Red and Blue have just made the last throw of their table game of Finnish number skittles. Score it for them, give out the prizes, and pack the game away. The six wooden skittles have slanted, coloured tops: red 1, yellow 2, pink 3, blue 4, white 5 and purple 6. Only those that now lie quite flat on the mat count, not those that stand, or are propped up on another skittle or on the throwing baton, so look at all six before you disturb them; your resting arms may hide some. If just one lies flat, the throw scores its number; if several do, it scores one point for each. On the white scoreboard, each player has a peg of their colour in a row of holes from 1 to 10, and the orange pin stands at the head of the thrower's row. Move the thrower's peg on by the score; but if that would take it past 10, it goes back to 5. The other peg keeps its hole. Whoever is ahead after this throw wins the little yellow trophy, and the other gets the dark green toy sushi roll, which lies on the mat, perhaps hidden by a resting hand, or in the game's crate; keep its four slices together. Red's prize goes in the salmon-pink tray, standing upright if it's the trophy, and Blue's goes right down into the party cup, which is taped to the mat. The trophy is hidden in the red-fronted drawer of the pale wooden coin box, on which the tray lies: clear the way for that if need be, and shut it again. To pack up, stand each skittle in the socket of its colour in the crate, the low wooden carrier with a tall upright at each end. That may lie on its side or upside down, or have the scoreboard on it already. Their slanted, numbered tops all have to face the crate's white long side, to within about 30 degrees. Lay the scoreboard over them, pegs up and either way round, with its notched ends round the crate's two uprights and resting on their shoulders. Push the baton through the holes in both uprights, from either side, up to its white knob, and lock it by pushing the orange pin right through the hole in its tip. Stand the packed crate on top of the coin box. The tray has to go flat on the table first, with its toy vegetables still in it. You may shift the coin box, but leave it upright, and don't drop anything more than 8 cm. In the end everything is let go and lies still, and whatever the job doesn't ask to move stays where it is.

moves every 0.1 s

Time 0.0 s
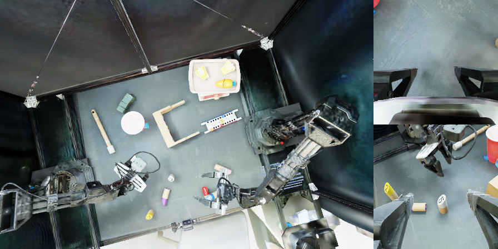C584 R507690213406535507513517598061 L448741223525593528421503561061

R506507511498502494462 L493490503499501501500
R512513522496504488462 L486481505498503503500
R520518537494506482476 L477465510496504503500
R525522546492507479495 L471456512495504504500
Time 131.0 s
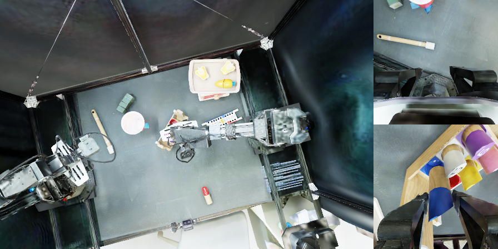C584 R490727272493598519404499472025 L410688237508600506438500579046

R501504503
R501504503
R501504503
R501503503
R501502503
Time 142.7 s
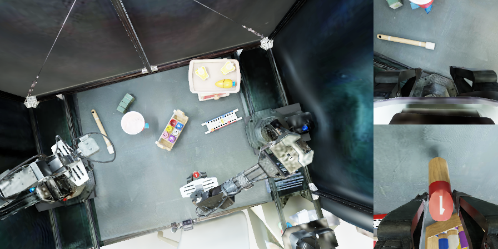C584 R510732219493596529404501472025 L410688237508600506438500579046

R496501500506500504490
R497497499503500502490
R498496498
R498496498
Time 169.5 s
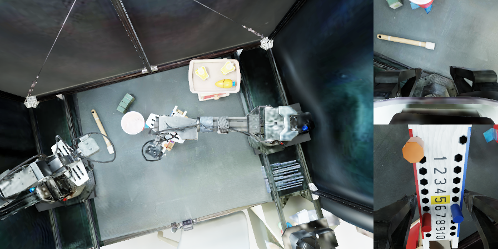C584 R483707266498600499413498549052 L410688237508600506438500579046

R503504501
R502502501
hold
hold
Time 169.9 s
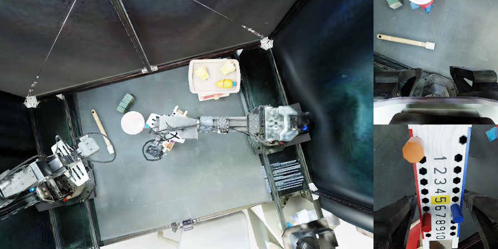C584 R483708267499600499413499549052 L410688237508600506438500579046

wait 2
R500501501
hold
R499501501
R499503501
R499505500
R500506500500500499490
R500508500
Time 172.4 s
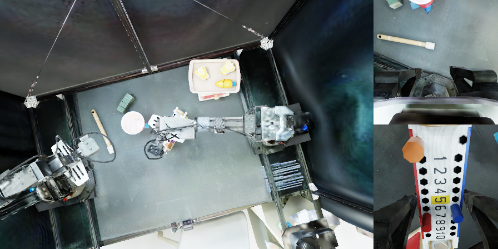C584 R483718267499600499413500549052 L410688237508600506438500579046

R501515500
R501514500
R501515500
R500515500
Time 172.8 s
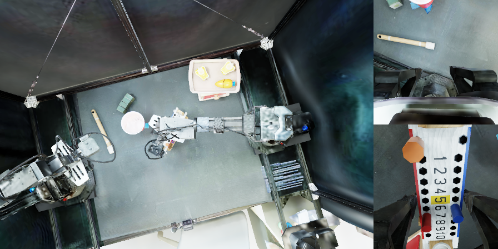C584 R483720267499600499413500549052 L410688237508600506438500579046

R500515500
R501516500
R501515500
R501515500
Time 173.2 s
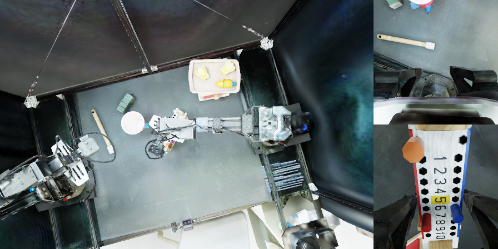C584 R483723267499600499413500549052 L410688237508600506438500579046

R501516500
R501515500
R501511500
R501509500
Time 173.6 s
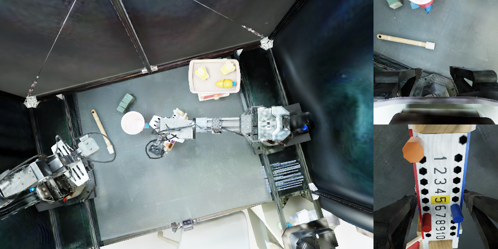C584 R483725267499600499413500549052 L410688237508600506438500579046

R501508500
R501508500
R502508500
R501505500
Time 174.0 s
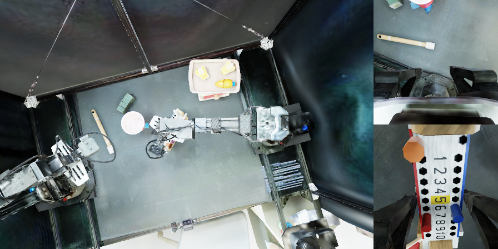C584 R483726267500600499413501549052 L410688237508600506438500579046

R500503500
R500503500
hold
R500500500
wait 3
R499500500500500500514
R499500500500500500508
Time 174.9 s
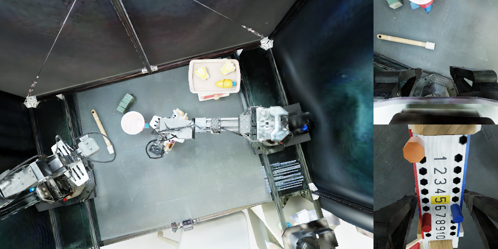C584 R483727267501600499413501549055 L410688237508600506438500579046

R499500500500500500507
R499498500
R499497500
R499497500
R498486500500500503500 L500508500501508503500
R499475500500500505500 L501517499502515507500
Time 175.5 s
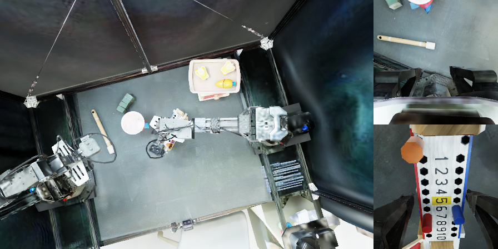C584 R484726267501600499413502549059 L410690237506600506442499582046

R498465500500500507500 L502528498504526512500
R498460500500500508500 L504535497506533516500
R498459501500508504500 L504541497507539518500
R499459501500516500500 L505544497508542520500
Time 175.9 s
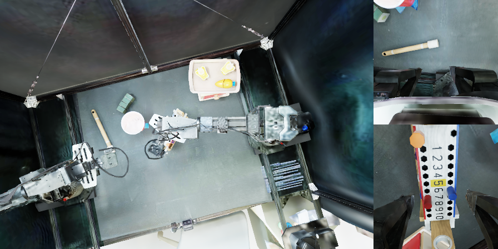C584 R483715267496600499415498553059 L412702235491599513481486597046

R501460503499529495500 L504545498509543520500
R503463505499537493500 L504545499509543520500
R504472507498542490500 L503544500509543521500
R504480508498544488500 L503544501509544521500
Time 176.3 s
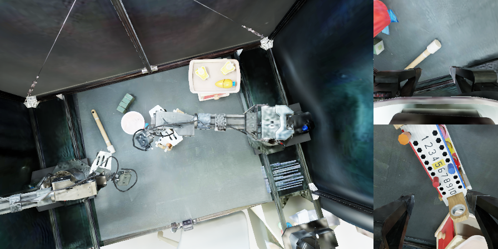C584 R484703268505600497448505585059 L413718235478593530538479590046

R505487509497545487500 L502543502508543520500
R505491509497545488500 L502542503508543520500
R506495510497545488500 L500535505507537517500
R506497511498545488500 L499529506507533515500
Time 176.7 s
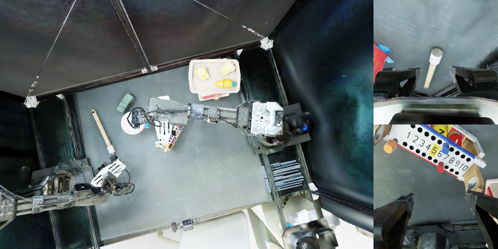C584 R487700272517598488504511599059 L414732235478584549580487559046

R507501513497545488500 L497520507505524511500
R507502514497545488500 L497514507504517508500
R508504517497545488500 L497507505502509504500
R510505518497544488500 L497503503501504502500
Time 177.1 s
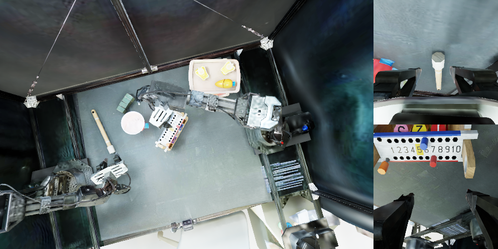C584 R489700277520595475559509581059 L414737237481581555590492543046

R512505517498538489500 L497500501
R512503517498533491500 L497500501
R510497514499524494500 L497500501
R509492511499517497500 L498500501
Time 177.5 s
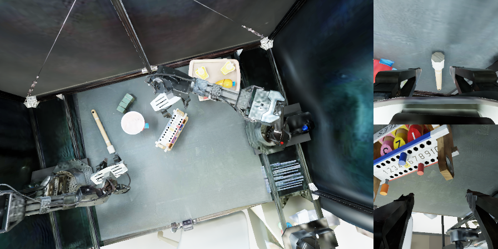C584 R492702283519592465585502553059 L414737237481581556590492543046

R506492506500509499500 L498500500
R505494501500503500500
R503496499
R503495498
R503496498
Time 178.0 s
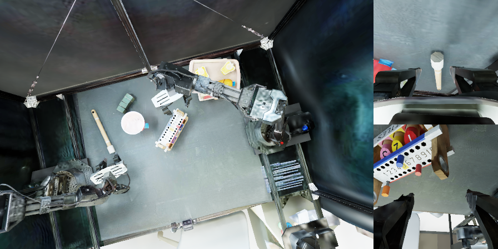C584 R492701284518592464587502549059 L414737237481581556590492542046

R503496498
R502496498
R501498499
hold
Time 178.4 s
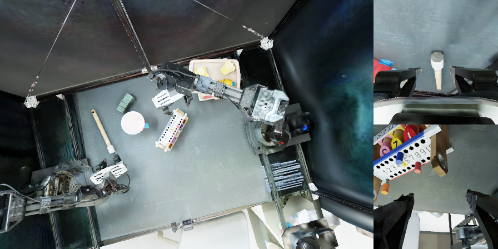C584 R493700284518592464587502549059 L414737237481581556590492542046

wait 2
L497507507501499502500
L494515513501497504500
L491521518501496505500
L490524520501495505500
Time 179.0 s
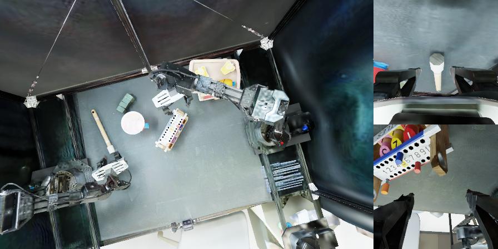C584 R493700284518592464587502549059 L412742241477579556590496544046

L491521517501496505500
L492518514501497504500
L494511508500498503500
L496506504
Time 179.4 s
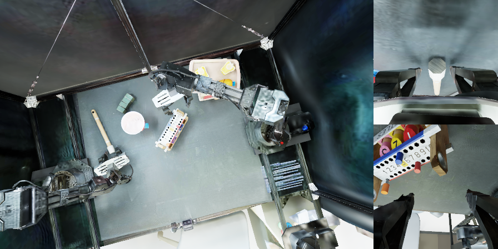C584 R493700284518592464587502549059 L410747245472578556589499546046

L497502502
L498501502
L498501502
L498501501
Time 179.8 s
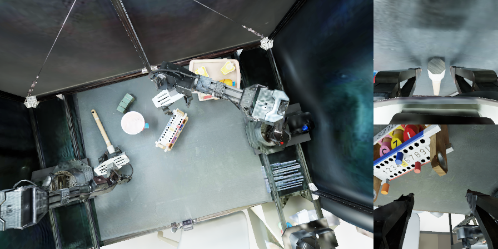C584 R493700284518592464587502549059 L410747245471578556589499546046

L498501501
hold
hold
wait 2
R500500500500500500460 L500500500500500500460
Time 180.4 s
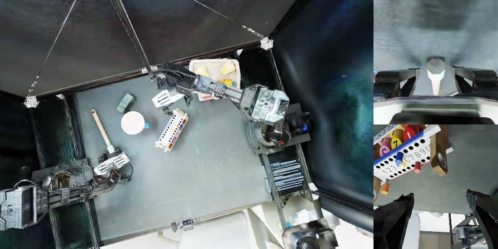C584 R493700284518592464587502549052 L410747245471578556588500547039

R500501500500500500460 L500500500500500500460
R500500501500501500460 L500500500500500500468
R500500500500500500474 L500500500500500500475
R500499500500500500488 L500500500500500500475
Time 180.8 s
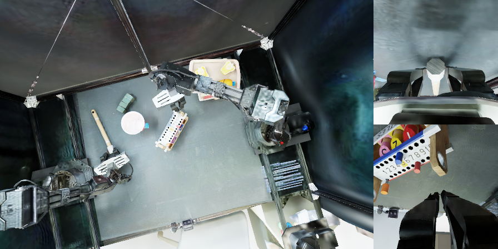C584 R493701284518592464587502549000 L410747245471578556588500547026

L500500500500500500475
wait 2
R500504500500500499500 L500489500
R500508500 L500478500
R500512500499499498500 L502466498500502499490
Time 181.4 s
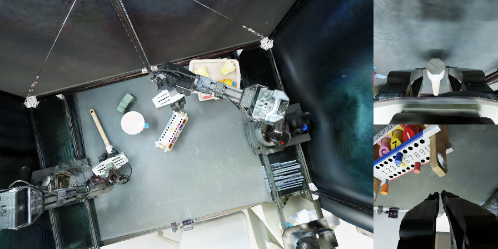C584 R493701284518592464587502548000 L409743245470578556589501546026

R500514500499499497500 L505460496500504498490
R500516500499499496500 L513455482500511496490
R500519500498499496500 L520453470501518496490
R500519501498499496500 L528456455500523495490
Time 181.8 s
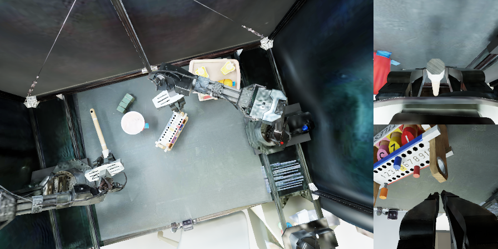C584 R493704284520591464587500549000 L412729239480578560595500533026

R500518502498498496500 L531460449500524496490
R500515502499498497500 L534466444500524496490
R499511501 L534470443500524496490
R499508501 L535476444499524496490
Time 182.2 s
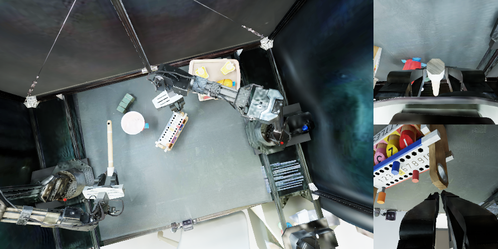C584 R493706284522590463587499549000 L422718221500577563600496504026

R500507501 L535480445499523496490
R499506501 L539486445500525496490
R499506501 L542489444500527496490
R499505501 L543494455500527495490
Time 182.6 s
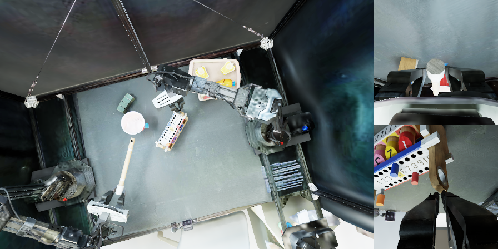C584 R493708284523590463587499550000 L434715204521577560596494474026

R499503500 L542497465499526495490
L534499483499520496490
L526499495499514496490
L516498500499507497490
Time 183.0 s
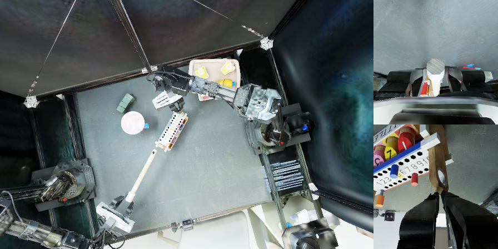C584 R493708284523590463587498550000 L444715199536576554588491454026

L508498501500503498490
L504497499
L503497499
L503497498
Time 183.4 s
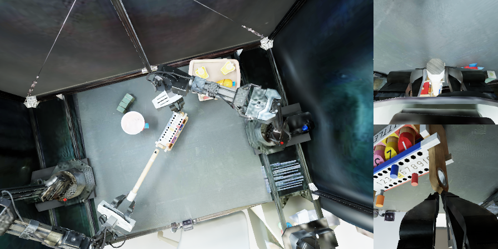C584 R493708284523590463587498550000 L445715199537576553587491452026

L502497499
L502497499
L502498498
L501498499
L501498499
L501498499
L501498499
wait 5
R500502501
R500504501
R500504500
R500504500
R500504500
R500504500
R500504500
R500504500
R500504500
R500504500
R500504500 L501501501
R500504500 L502501503501500501490
R500504500 L503502504
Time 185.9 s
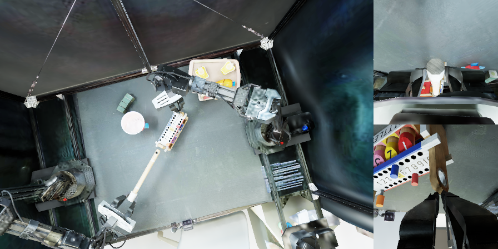C584 R493708284523590463586499550000 L446715199538576553587490452026

R500504500 L503502505
R500504500 L503502505
R500504500 L503503505502500501490
R500504500 L503503506
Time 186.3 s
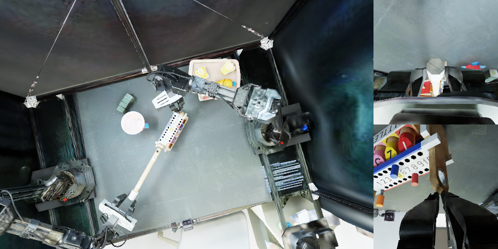C584 R493708284523590463586499550000 L447715201538576553587491452026

R500504500 L503503506
R500504500 L503503505
R500504500 L502503505
R500504500 L503503506
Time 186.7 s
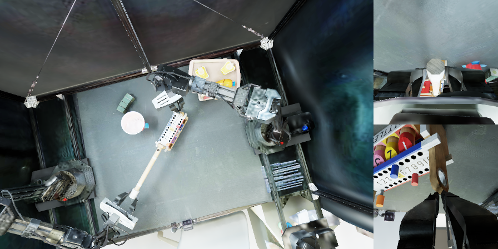C584 R493708284523590463586499550000 L448715202538575554587491452026

R500504500 L503503507
R500504500 L503503508
R500504500 L503502507
R500504500 L502502505
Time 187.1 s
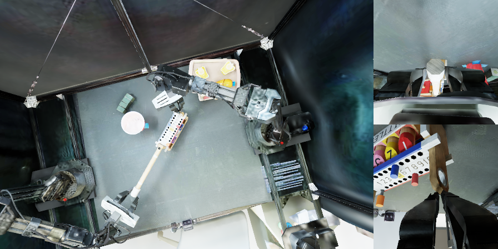C584 R493708284523590463586499550000 L449715204538576554587491452026

R500504500 L501502503
R500504500 L500503502
R500504500 L500503502
R500504500 L500503502
R500504500 L500502501
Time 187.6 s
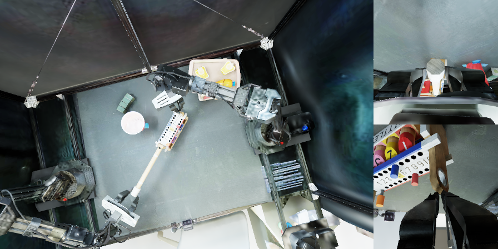C584 R493708284523590463586499550000 L449715204537575554587491452026

R500504500
R500504500
R500504500
R500504500 L503501508
R500504500 L508500515
R500504500 L511500521
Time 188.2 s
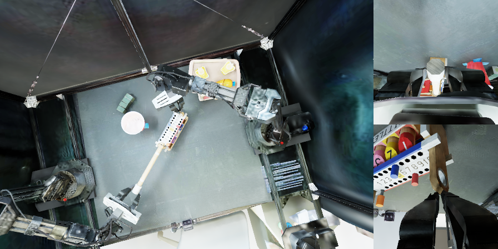C584 R493708284523590463586499550000 L451715207537575554587492451026

R500504500 L512500522
R500504500 L512500521
R500504500 L513499521
R500504500 L513499521
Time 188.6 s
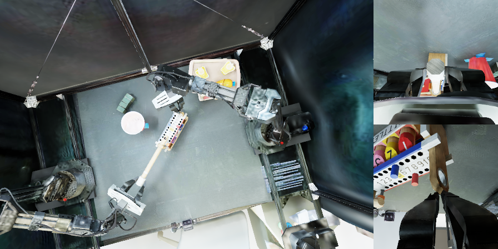C584 R493708284523590463586499550000 L454716215537575554587493451026

R500504500 L513499521
R500504500 L514498521
R500504500 L514498521
R500504500 L514498521
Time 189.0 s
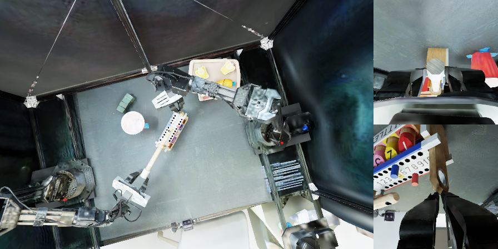C584 R493708284523590463586499550000 L459716223537575554587493451026

R500504500 L514498521
R500504500 L514498520
R500504500 L512497518
R500504500 L510497514
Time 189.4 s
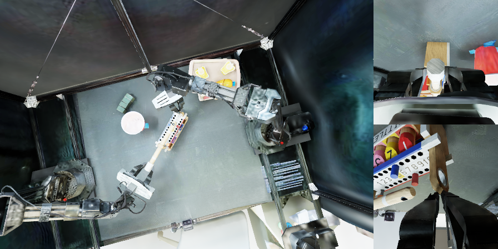C584 R493708284523590463586499550000 L462716229537575554587493451026

R500504500 L506497509
R500504500 L506498506
R500504500 L506498506
R500504500 L506498507
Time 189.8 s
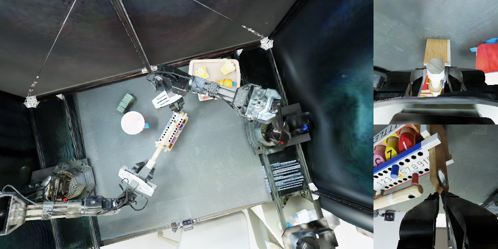C584 R493708284523590463586499550000 L464716232537575554587493451026

R500504500 L505498507
R500504500 L505498506
R500504500 L504498506
R500504500 L505498505
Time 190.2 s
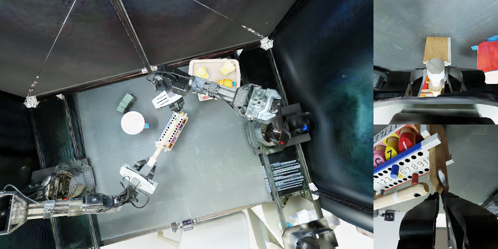C584 R493708284523590463586499550000 L465716234537575554587493451026

R500504500 L503498504
R500504500 L503498502
R500504500 L502498501
R500504500 L502498500
R500504500 L501498500
R500504500 L501498500
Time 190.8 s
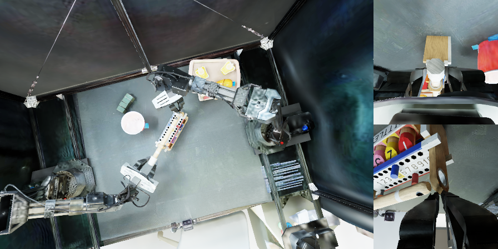C584 R493708284523590463586499550000 L465715235537576554587493451026

R500504500 L502498500
R500504500
R500504500
R500504500
R500504500
R500504500 L501499501
R500504500 L502498503499500501490
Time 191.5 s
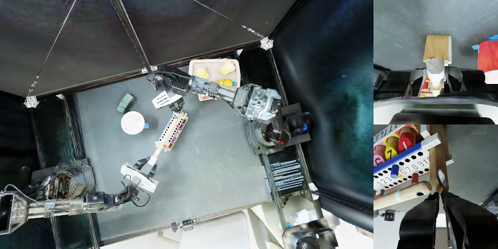C584 R493708284523590463586499550000 L466715235537576554587492452026

R500504500 L502498504498500501490
R500504500 L502498504
R500504500
R500504500
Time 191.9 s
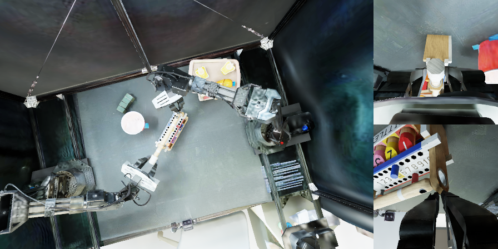C584 R493708284523590463586499550000 L466715236536577553587492452026

R500504500
R500504500
R500504500
R500504500
R500504500
R500504500 L501499501
R500504500 L502499503
R500504500 L502500504
R500504500 L502500504
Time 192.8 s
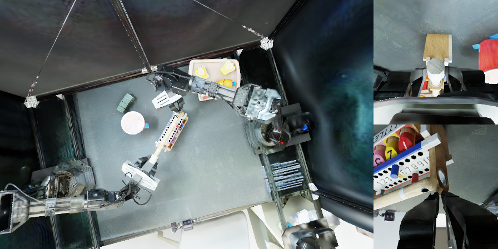C584 R493708284523590463586499550000 L467715237536577553587492452026

R500504500 L502500504
R500504500 L502500504
R500504500 L503500505
R500504500 L503500505
